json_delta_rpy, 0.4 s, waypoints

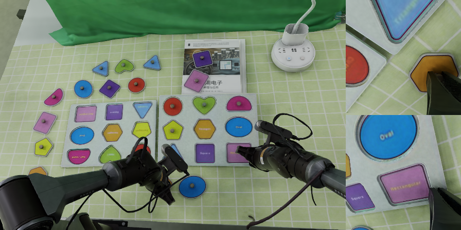R 228 -131 22, 25 17 -95, -29 -93 -24, 5. L 145 140 17, 0 0 -100, -75 -66 0, 12. Camera 1 -5 837, 41 13 -90, 6 -99 -12

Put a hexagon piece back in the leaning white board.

{"right": {"position": {"x": -5.3, "y": -3.5, "z": -7.9}, "rotation": {"roll": -0.8, "pitch": 1.6, "yaw": -0.9}, "grip": 0.04}, "left": {"position": {"x": 7.6, "y": -2.9, "z": 33.0}, "rotation": {"roll": 0.5, "pitch": -1.0, "yaw": -0.9}, "grip": 0.08}}
